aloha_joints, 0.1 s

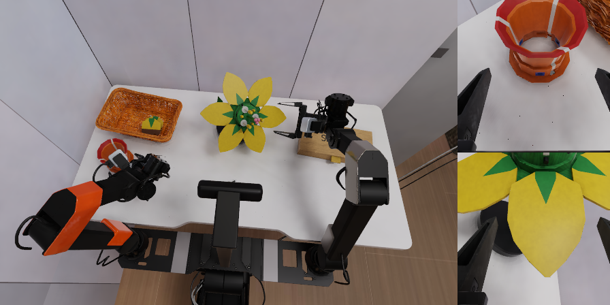R joints 4 110 -72 -13 74 -70, 399 -139 194, 17 98 -14, 74 -4 67, 88. L joints -31 77 -30 18 62 -66, 231 371 92, 58 66 -47, 75 -66 1, 96. Camera -106 -4 889, 46 2 -89, 8 -100 1
[-0.545, 1.352, -0.530, 0.313, 1.085, -1.147, 0.99, 0.067, 1.922, -1.255, -0.233, 1.287, -1.221, 0.91]

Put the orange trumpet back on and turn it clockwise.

[-0.506, 1.356, -0.491, 0.211, 1.072, -1.073, 1.00, 0.081, 1.925, -1.245, -0.271, 1.270, -1.198, 0.92]
